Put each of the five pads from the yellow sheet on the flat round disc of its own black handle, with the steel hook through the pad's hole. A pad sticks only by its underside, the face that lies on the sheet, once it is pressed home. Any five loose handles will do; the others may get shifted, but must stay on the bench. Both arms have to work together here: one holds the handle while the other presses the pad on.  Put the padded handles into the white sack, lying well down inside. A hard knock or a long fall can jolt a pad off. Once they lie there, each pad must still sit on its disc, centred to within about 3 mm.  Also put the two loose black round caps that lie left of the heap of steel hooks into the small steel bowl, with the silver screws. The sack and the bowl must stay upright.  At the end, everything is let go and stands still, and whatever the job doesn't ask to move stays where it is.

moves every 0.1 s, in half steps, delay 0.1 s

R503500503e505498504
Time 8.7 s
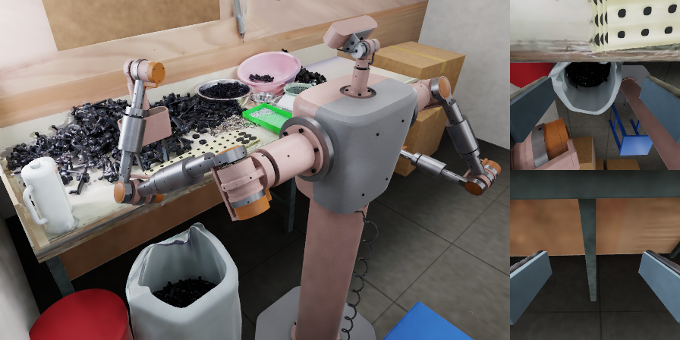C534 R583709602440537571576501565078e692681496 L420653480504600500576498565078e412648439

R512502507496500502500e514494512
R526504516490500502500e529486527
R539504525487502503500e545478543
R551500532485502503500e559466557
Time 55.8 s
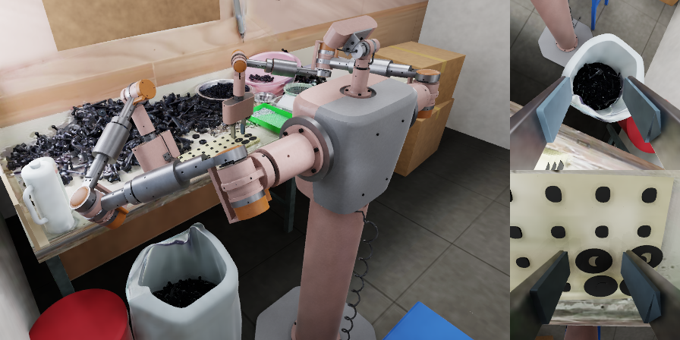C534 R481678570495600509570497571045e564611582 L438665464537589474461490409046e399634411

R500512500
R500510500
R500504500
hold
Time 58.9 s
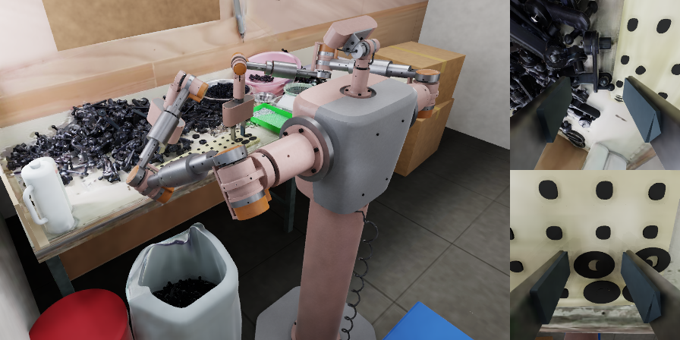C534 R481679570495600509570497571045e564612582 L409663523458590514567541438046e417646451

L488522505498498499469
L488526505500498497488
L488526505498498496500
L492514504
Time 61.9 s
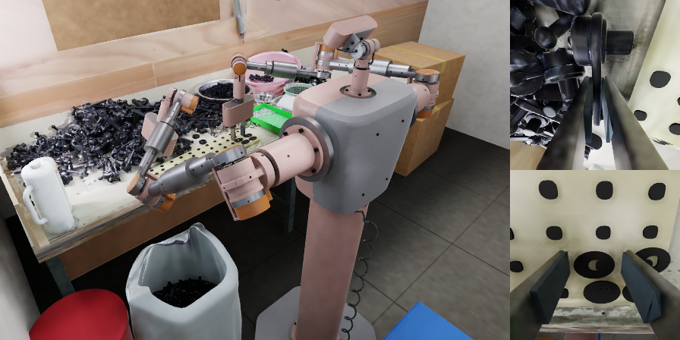C534 R481679570495600509570497571045e564612582 L402679527461591511570537438007e418650448

L507464498
L509452495
L512442492
L514434486
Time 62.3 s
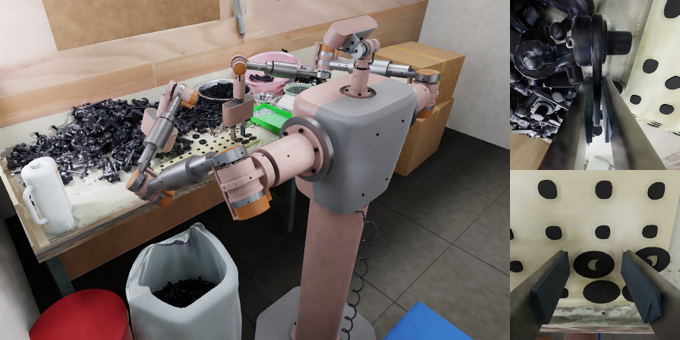C534 R481679570495600509570497571045e564612582 L403671524461592510570536439006e417647450

L514428483
L514424480
L515424479
L509456489e507488516
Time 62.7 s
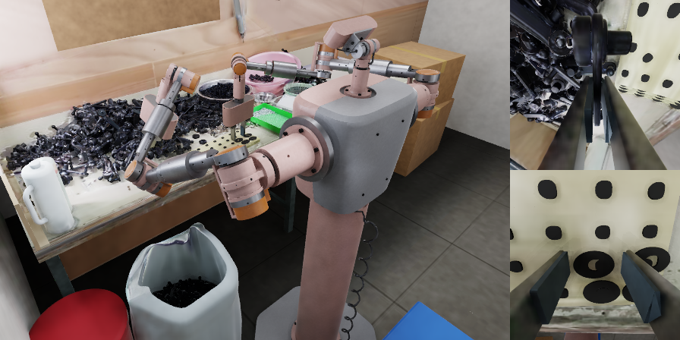C534 R481679570495600509570497571045e564612582 L406656520461592510570536439006e417641453

L503488500e508504509
hold
hold
hold
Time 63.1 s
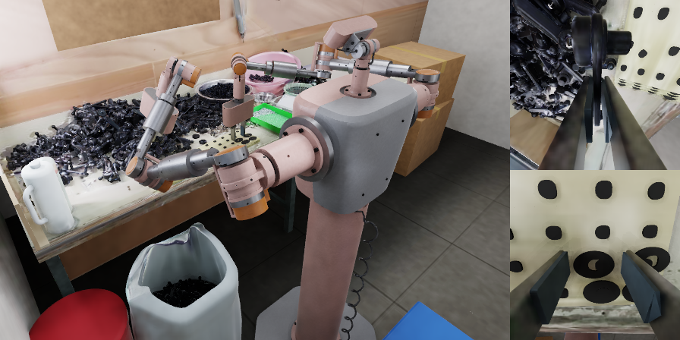C534 R481679570495600509570497571045e564612582 L406653520461591511570537439006e417640454

L505502504501504498495e502504501
L518506513502514494495e504512501
L535510527505528491495e512520502
L552514538509540489495e516532503
L566514543514548486495e520540501
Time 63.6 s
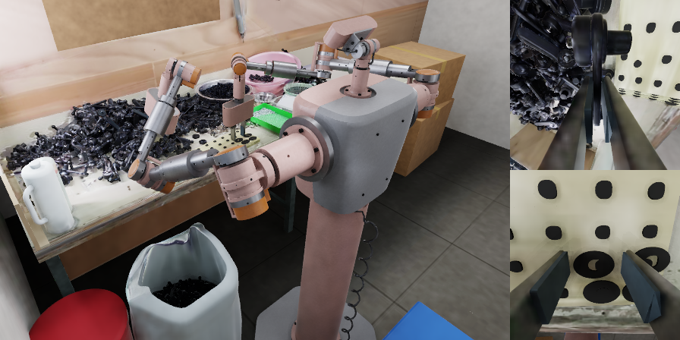C534 R481679570495600509570497571045e564612582 L413655525469593521558536427006e419644455

L576510546517556486495e524546499
L585502548522560487495e528550500
L588494545527560489495e533552499
L587484539532558490495e534554497
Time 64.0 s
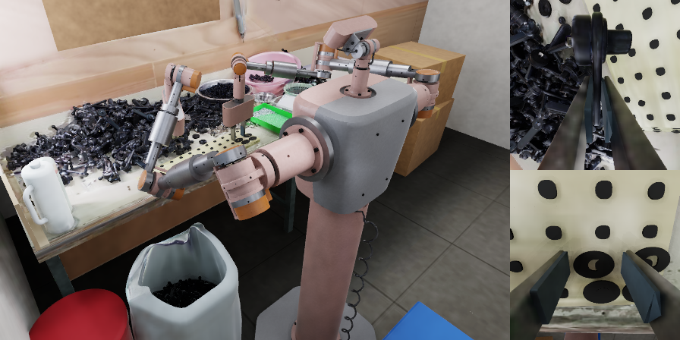C534 R481679570495600509570497571045e564612582 L432655536495588547520547414006e425655454

L582476533534554494495e535552496
L575470526534550497495e535548496
L564466520535542498495e534544494
L552464513534534500495e531540492
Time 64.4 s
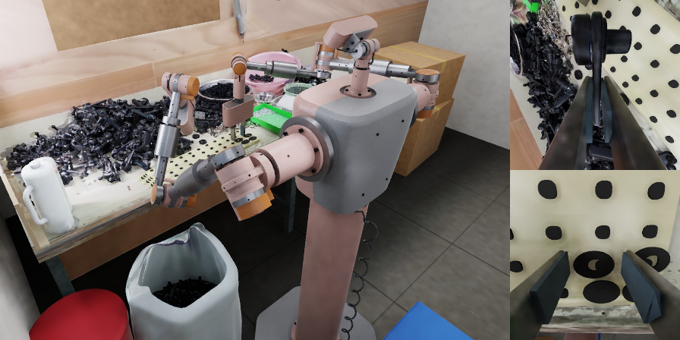C534 R481679570495600509570497571045e564612582 L446650542514576564493565425006e431663453

L540468505528526500495e526532493
L529476503520518501495e519522495
L516486503513510500495e511512499
L504494501506504500495e506506500
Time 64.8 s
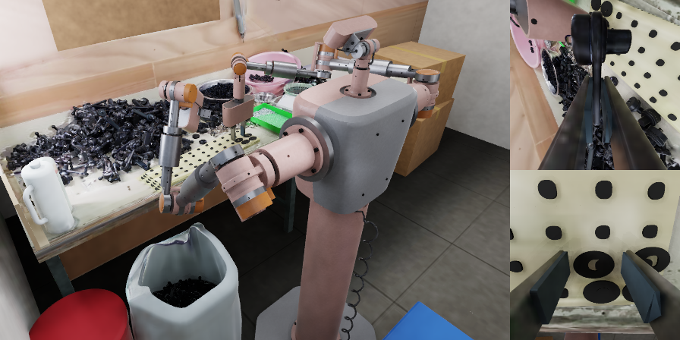C534 R481679570495600509570497571045e564612582 L452644543524565572482576438006e435669452

hold
hold
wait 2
R500506497500500503500
R500514497
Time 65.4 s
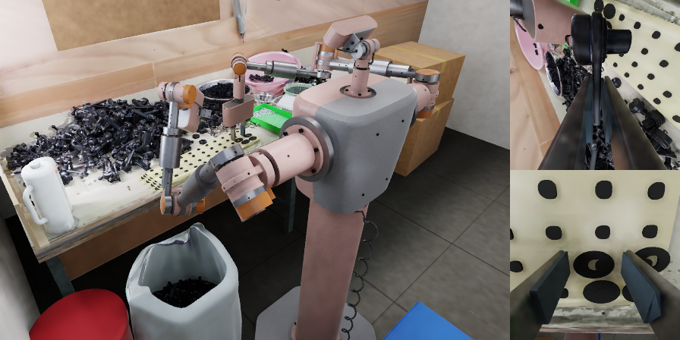C534 R481680570494599509571498571045e564613582 L453644543524564573482576438006e436669452

R501516498
R500514500
R500508500
hold
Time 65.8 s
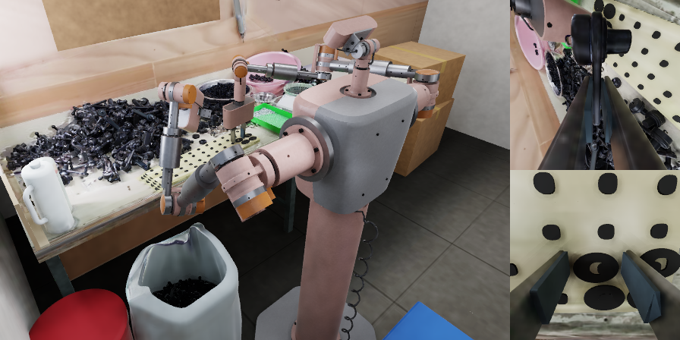C534 R481682570494599509570498571045e565614583 L452644543524564573482577438006e436669452

R500502500499500502495
R500504500500500500495
R500504500500500500494
R502502501500500500494
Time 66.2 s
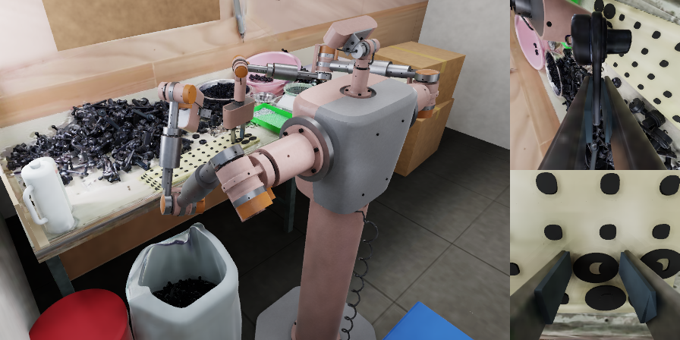C534 R480681570493599508570499571039e565614583 L452644543524564573482577438006e436669452

R502502501500500500494
R500504500500500500495
R500504500500500500495
R502502501498500499507
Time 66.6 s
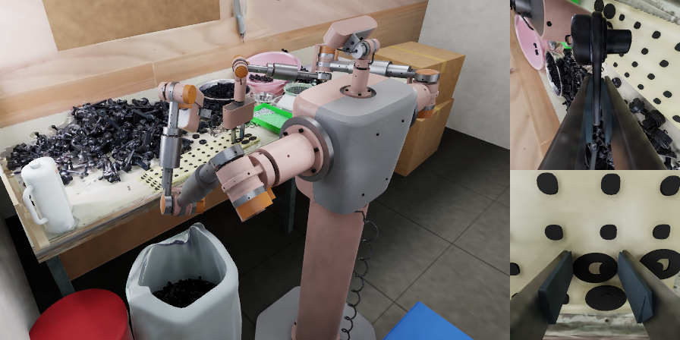C534 R480682570493599509570499571038e565614583 L452644543524564573482577438006e436669452

hold
R500490500
R502478501
R502468501
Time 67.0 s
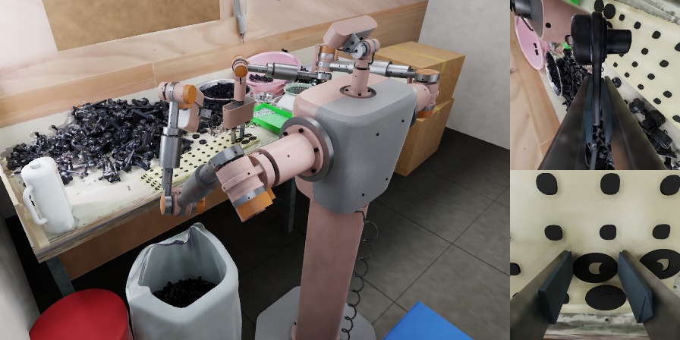C534 R481681570494599508570499571038e565613583 L452644543524564573482577438006e436669452

R500462500
R498458499
R500458500
R500476500
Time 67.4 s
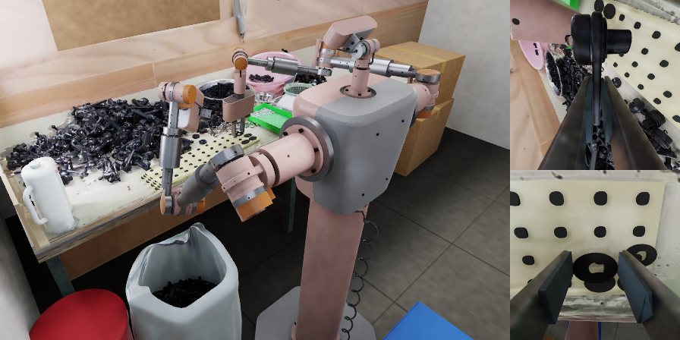C534 R481672570494599509571498571038e565610583 L452644543524564573482577438006e436669452

R500492500
hold
hold
R494468492495496503500
R487436481488492508500
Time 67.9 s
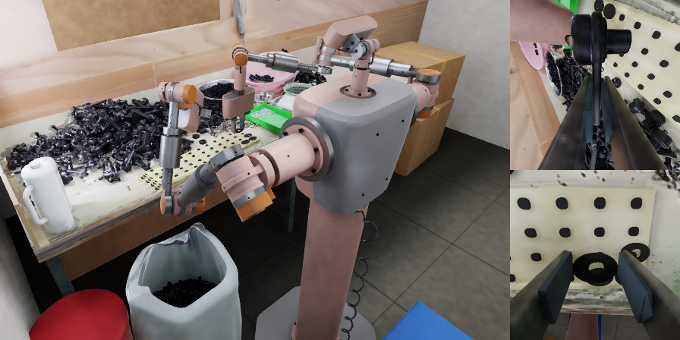C534 R480669569493600507569500572038e565607583 L452644543524564573482577438006e436669452

R482434475481490510500
R482446472478488510500
R480450470478488510500
R480450470477488512500
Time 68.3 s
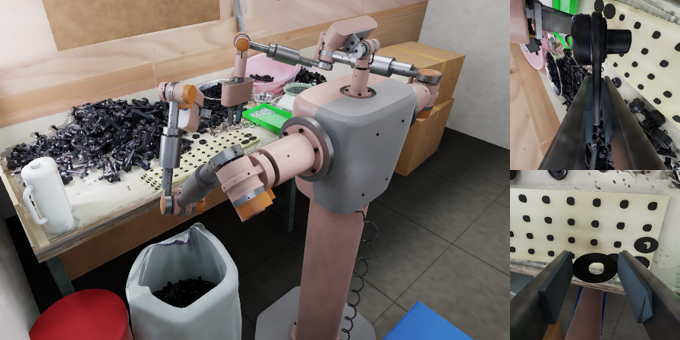C534 R476656563485598489561518577038e565604584 L452644543524564573482577438006e436669452

R480450470477490512500
R480450470477490512500
R480450470477488512500
R480450470478488510500
